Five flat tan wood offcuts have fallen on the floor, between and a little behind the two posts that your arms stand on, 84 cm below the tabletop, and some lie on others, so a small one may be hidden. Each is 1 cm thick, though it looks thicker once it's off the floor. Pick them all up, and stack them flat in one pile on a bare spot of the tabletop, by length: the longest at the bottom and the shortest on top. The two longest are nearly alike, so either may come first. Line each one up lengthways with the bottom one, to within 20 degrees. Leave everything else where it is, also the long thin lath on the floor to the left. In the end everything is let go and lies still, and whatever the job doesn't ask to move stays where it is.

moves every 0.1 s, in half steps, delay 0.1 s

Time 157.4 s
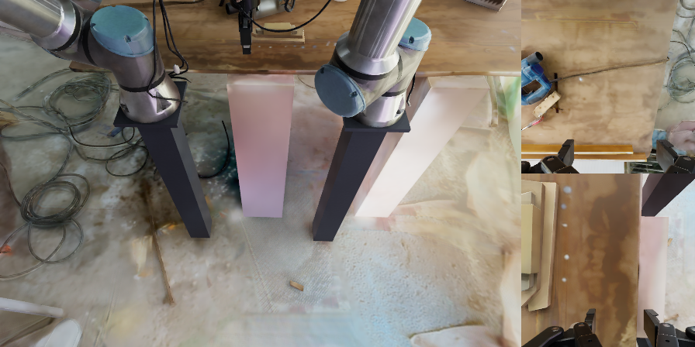C557 R485643432500600500502500400054 L414555496501589546400499503087

R460544275500496500500
R477548245
R489540294
R510542281500496500500
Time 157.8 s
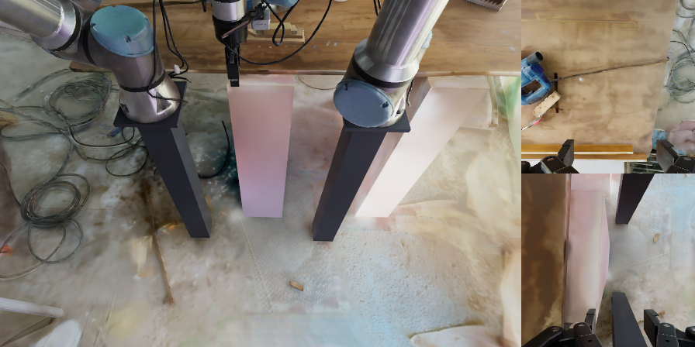C557 R480648405500600500503500400054 L414555496501589546400499503087

R531542277
R554544262500496500500
R575546255500496500500
R568536312
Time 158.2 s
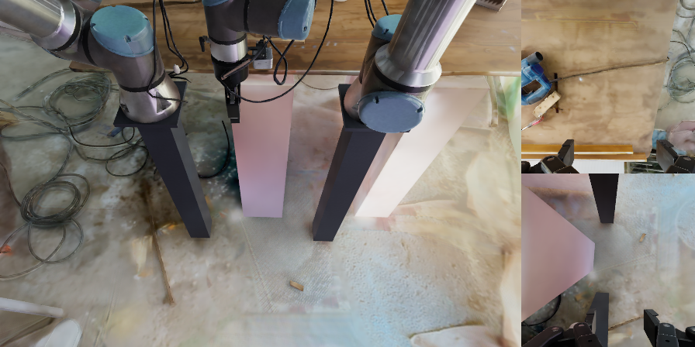C557 R484653378499600500505500400054 L414555496501589546400499503087

R581534325500496498500
R589532340
R600532347
R605532356500496500500
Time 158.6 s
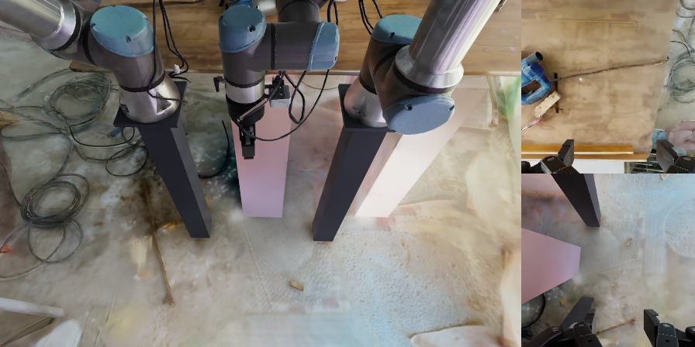C557 R493657357500600500506500400054 L414555496501589546400499503087

R602528377
R589524403
R568518431
R545512456
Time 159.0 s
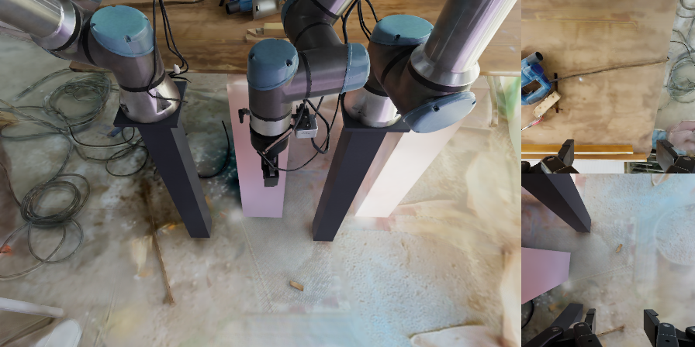C557 R504660343499600500507500400054 L414555496501589546400499503087

R527508477
R515504488
R509502495
R506502497
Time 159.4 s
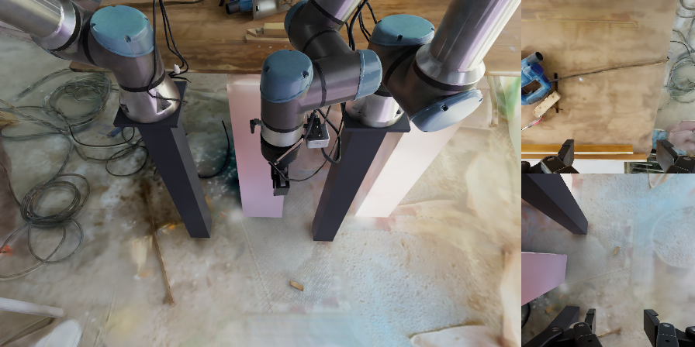C557 R507661340499600500507500400054 L414555496501589546400499503087

R504502500
hold
hold
hold
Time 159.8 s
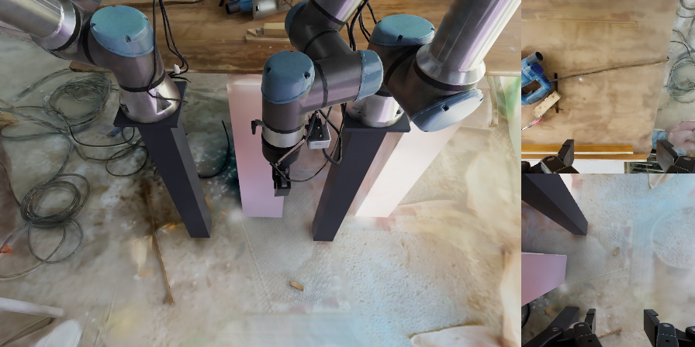C557 R508661340500600500507500400054 L414555496501589546400499503087

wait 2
R496500498
R489504495
R476508489500502500500
R459514479
R444524471500506500500
R427536461500508500500
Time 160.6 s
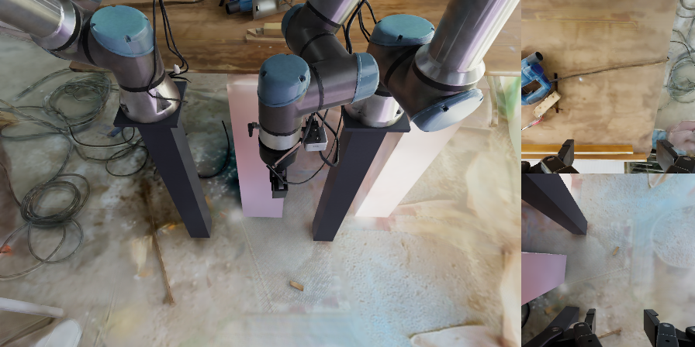C557 R505662338500600500507500400054 L414555496501589546400499503087

R412550452500510500500
R400566444500512500500
R389584435500512500500
R384606427500514500500
